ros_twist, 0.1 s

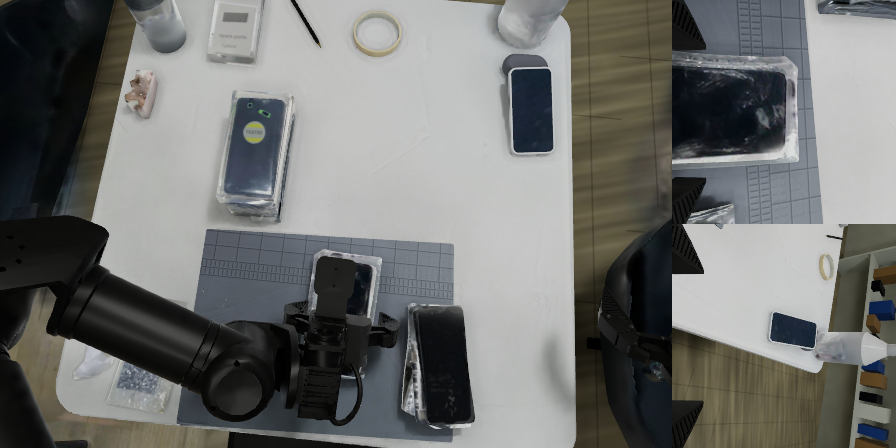R 377 -339 144, 78 22 -59, 28 -96 2, 108. L 306 58 31, 34 -3 -94, -6 -100 1, 108. Camera 197 59 914, 27 3 -96, 9 -100 0

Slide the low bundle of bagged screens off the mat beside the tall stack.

right_twist: {linear: {x: 0.000, y: 0.000, z: 0.000}, angular: {x: 0.00, y: 0.00, z: 0.00}}
right_gripper: {position: 0.108}
left_twist: {linear: {x: -0.003, y: 0.012, z: -0.021}, angular: {x: 0.06, y: 0.00, z: 0.01}}
left_gripper: {position: 0.103}
